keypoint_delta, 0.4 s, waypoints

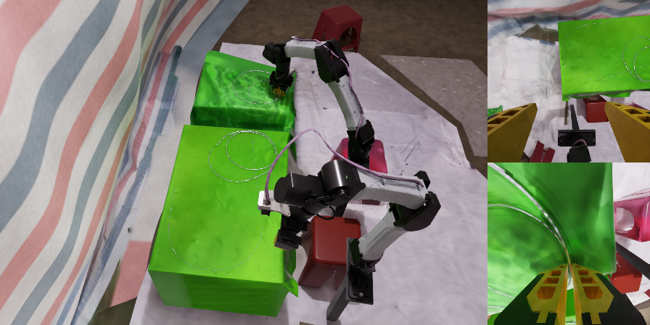R 161 1180 1282, 0 100 0, 93 0 -37, 6. L 94 890 478, -44 89 9, 15 -3 99, 94. Camera 1192, 0 80 61, 100 0 0

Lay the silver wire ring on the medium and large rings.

R503462500507500495496500499 L500500500501500504499500496
